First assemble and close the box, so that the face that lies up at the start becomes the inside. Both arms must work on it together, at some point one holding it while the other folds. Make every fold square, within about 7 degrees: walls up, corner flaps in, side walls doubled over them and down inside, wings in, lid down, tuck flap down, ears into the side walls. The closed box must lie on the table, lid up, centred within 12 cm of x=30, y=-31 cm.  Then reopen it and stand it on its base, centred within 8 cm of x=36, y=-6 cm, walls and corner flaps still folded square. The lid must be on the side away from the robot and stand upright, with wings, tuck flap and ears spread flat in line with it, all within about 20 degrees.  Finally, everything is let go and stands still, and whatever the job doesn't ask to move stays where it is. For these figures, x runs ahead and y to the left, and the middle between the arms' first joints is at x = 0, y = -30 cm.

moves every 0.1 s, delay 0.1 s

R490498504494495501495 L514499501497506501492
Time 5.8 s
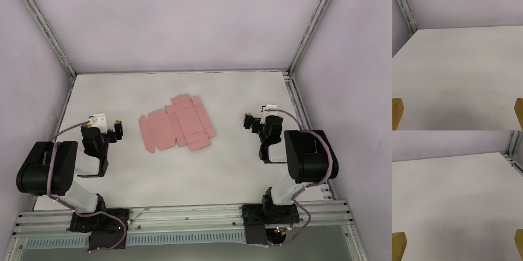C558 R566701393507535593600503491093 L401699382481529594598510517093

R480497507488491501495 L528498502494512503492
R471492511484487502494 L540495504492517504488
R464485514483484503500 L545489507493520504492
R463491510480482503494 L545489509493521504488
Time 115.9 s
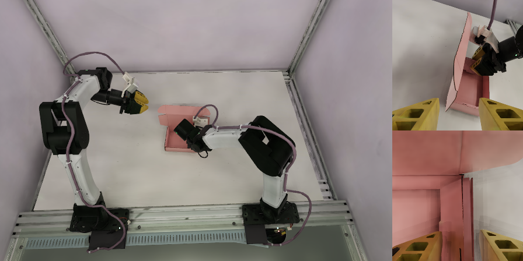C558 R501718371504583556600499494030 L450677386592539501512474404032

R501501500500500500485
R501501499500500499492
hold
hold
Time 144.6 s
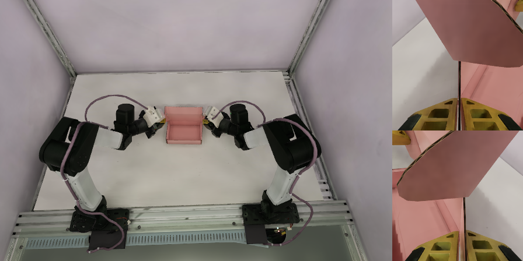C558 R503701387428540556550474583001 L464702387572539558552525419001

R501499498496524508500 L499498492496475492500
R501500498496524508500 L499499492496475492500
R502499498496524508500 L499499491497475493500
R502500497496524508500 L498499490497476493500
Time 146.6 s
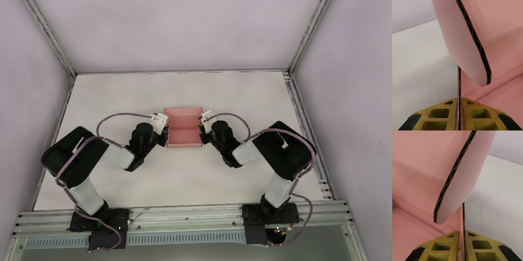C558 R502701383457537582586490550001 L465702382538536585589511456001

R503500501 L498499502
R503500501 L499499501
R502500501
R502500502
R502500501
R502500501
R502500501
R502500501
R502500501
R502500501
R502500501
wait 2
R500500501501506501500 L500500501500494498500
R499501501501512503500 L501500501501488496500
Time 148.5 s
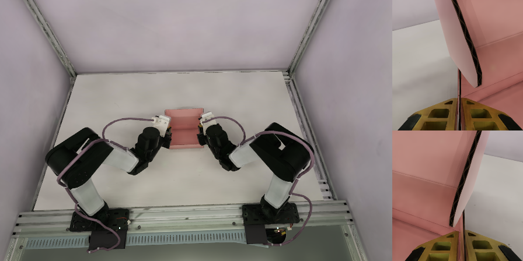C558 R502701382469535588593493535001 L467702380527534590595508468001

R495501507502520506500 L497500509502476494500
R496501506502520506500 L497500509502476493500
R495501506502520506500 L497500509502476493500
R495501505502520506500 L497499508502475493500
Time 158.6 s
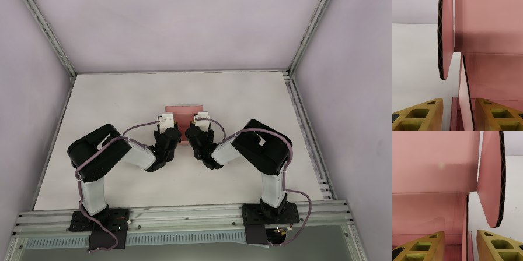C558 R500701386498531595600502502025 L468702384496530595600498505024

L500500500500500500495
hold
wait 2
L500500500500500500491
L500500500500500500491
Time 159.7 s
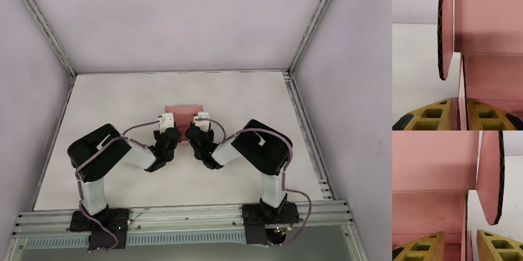C558 R500702386498531595600502502025 L468702384496530595600498505009

L500500500500500500491
hold
hold
hold
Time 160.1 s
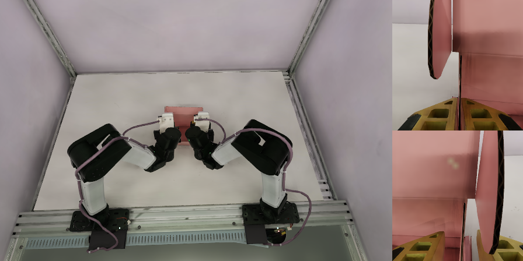C558 R500702386498531595600502502025 L468702384496530595600498505001

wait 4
L500500500500500500514
L500500500500500500509
L500500500500500500506
hold
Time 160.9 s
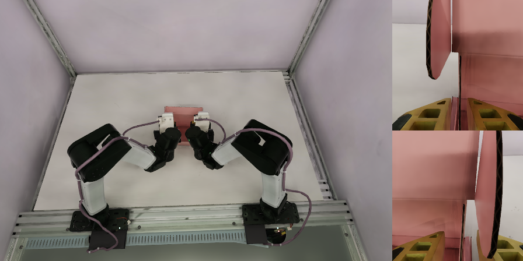C558 R500702386498531595600502502025 L468702384496530595600498505011

hold
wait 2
L501500500500500500508
L500500500500500500508
hold
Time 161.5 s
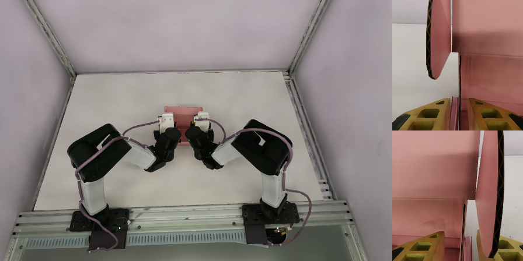C558 R500702386497531595600502502025 L468702384496530595600498505015

hold
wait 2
L500500500500500500509
L500500500500500500509
L500500500500500500505
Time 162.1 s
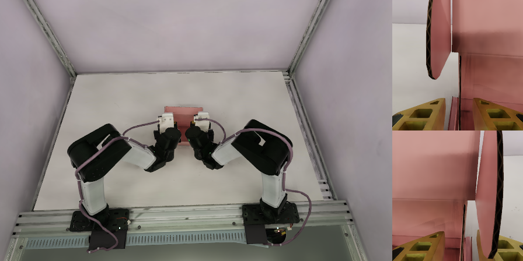C558 R500701386497531595600502502025 L468702384496530595600498505023

hold
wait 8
R500499496500496500500 L500499495500504500500
R500497491500492500500 L501497491500509500500
R500495487500488501500 L501496485499514500500
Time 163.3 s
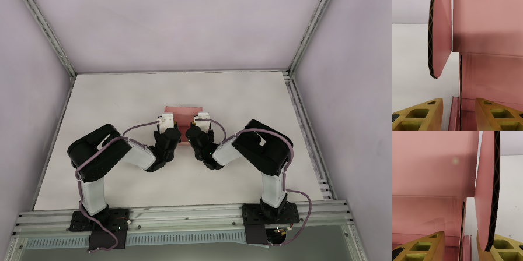C558 R501702385496532595600501504025 L467703384497530595600499504025

R497490486502485502500 L505489483500518498500
R494487487503483503500 L508480484502520496500
R493486487503482504500 L509478484503521495500
R492484486503484504500 L509480483503518496500
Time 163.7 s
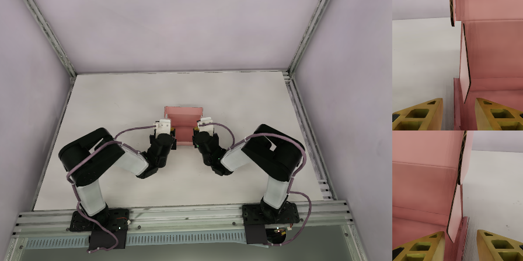C558 R502702378483535592598499519025 L466704377509533594600501490025

R494483485504488504500 L509481480502516497500
R495483483504493504500 L510480478502512497500
R496485481503496503500 L509480474502509497500
R507488488500493497500 L505488476499509505500
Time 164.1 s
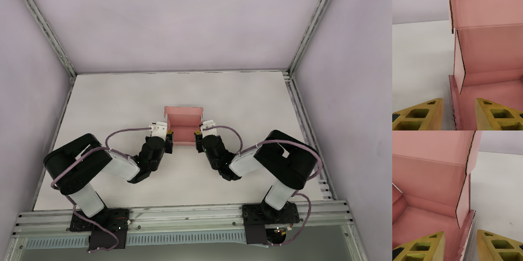C558 R501699372471533590595501530025 L467699372520531593598499480025

R524493497497491490500 L497497479496509515500
R536500505495488485495 L491504482495509522496
R537507506492485481495 L491510480494511527500
R529513509490481479495 L496515478493512529495
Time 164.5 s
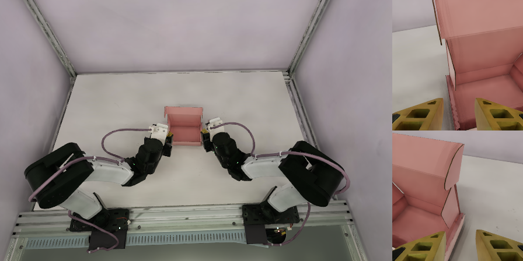C558 R510693372468535588593496536022 L466695367522533592596508474023

R522514512489478479500 L501517477492513530500
R511511520488476480500 L506515478492514530500
R501500529490474484500 L509508482494513528500
R493494534491473486495 L512501485496513526494
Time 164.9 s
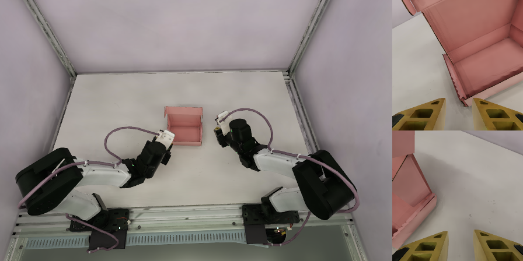C558 R520696378464551579585482550019 L466701361522546586587531461020

R493501534489473487495 L511499486497512526494
R494506531488472488495 L510500487497512527495
R495507531488472489500 L509501487497512527500
R489507528488472491500 L508504487496512528500
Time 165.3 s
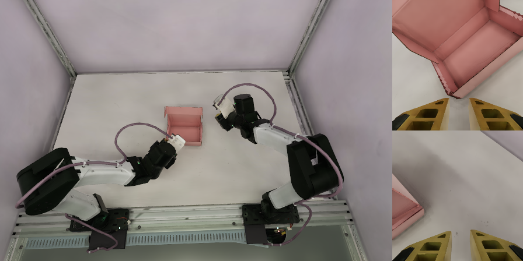C558 R520693390456562565569477569013 L471701357521554582572548450014

R482506526487472493500 L507508486496512529500
R472508516487472496500 L506508486496512530495
R467510508486473498500 L506507486497513529495
R463513497485474500495 L506506487497513529500
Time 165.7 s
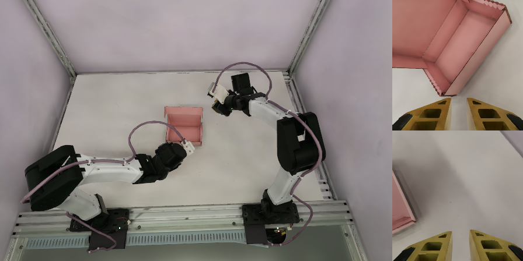C558 R514692401447570547548479585012 L476703354517561577551562440009

R460514493485474502495 L505506487497513529500
R459513489486475505500 L504505488497513528500
R463512489488478507500 L502504488497511525500
R470511490489481508500 L500503490498510522500
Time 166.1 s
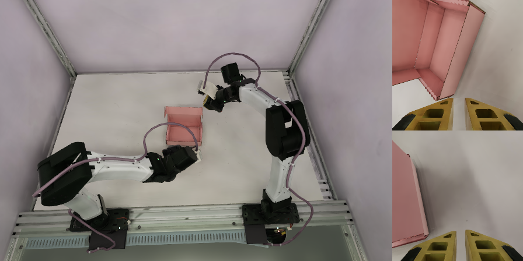C558 R503693401438574527527488595005 L479705351512567574527569433007

R480509492491487507500 L498502492498507516500
R482508494492489507495 L497501493499506514493
R483507495493491507495 L498500494499505513493
R481507498494491507500 L500499495499505512500
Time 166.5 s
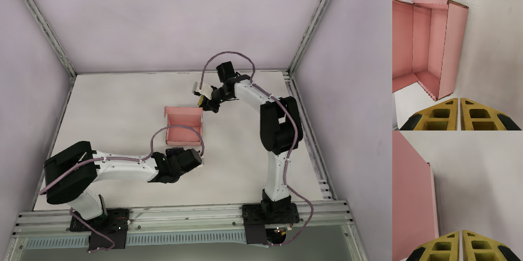C558 R498694399433572515516494599000 L480706349508569572513571430000

R482507498494492507500 L500498495499504511500
R483507498494492507500 L499499495499504511500
R485507499494493506500 L499499495499504510500
R485508499494493506500 L499499495499504510500
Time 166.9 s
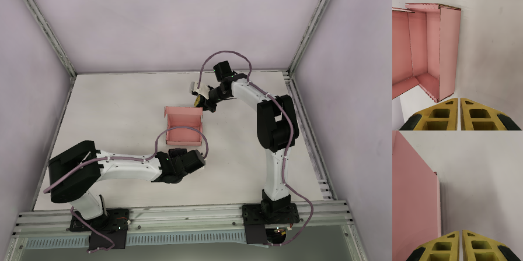C558 R494694399429569510510496599000 L481706348506570571505571430000

R487508499494494506500 L498499495499503509500
R490508498494495505500 L498498496499502507500
R493508498495496504500 L497498497500502506500
R494507499495497503500 L497497498500501505500
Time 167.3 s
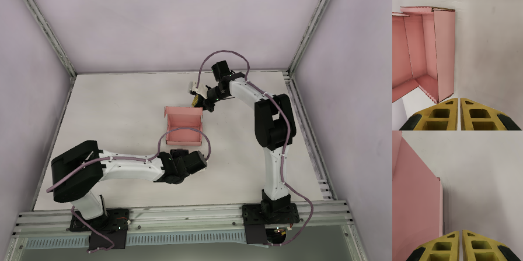C558 R492694399427568507507498600000 L482707347505571570501570429000

R494508500495497503500 L497497498500501505500
R494508500495498503500 L497498498500501505500
R496508499496498502500 L497498498500501504500
R498505498497499501500 L497500498499500503500
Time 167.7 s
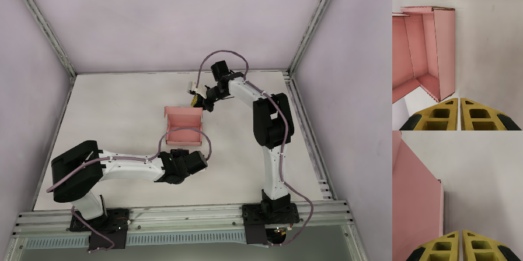C558 R491695399425566504505500600000 L482706347504571570498571429000

L498500499
hold
hold
hold
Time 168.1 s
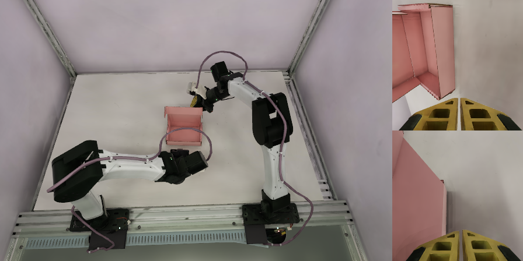C558 R490696398425566502504502600000 L481706347502571570496570429000

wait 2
R495503495
R491504489
R487506484
R487507481
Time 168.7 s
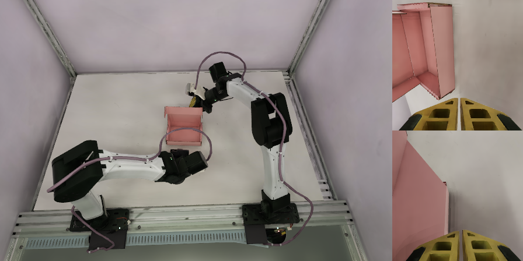C558 R488697396425566500503503600000 L481706347502572570496570429000

R492502483502502500500
R497494486505503501500
R501488488506504501500
R501486488507504501500
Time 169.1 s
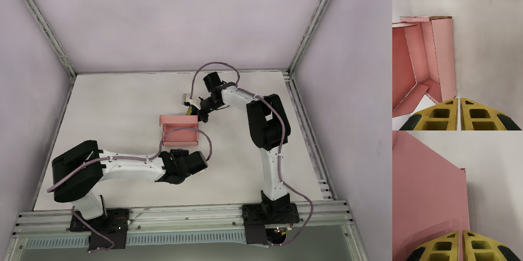C558 R485703388425566495501508600000 L481706347502572570496570429000

R500489487507504501500
R500494486506504500500
R501498486506504500500
R501500488506504500500
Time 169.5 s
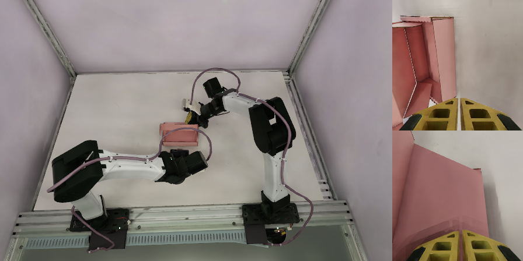C558 R485704382425566496501507600000 L481706347502572570497570429000

R502502490507504500500
R501502493507504501500
R501498498507504501500
R501497501507504501500
